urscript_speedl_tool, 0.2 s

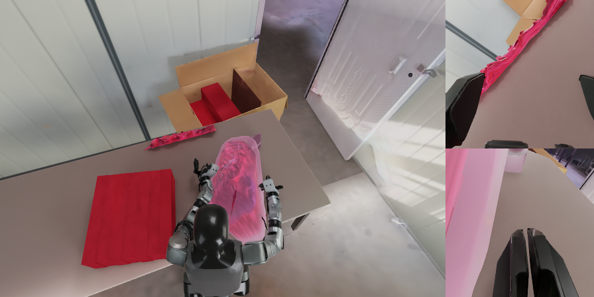R 265 1135 562, -6 21 98, 93 -34 13, 2. L -93 1108 635, -22 14 97, 67 74 4, 81. Camera 1171, 2 84 55, 100 -2 0

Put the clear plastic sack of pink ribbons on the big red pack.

speedl(in_tool([0.046, -0.102, 0.035, -0.09, 0.02, 0.13]), a=5) # right
rq_move(250) # right
speedl(in_tool([0.003, 0.010, 0.007, 0.03, 0.35, -0.44]), a=5) # left
rq_move(0) # left
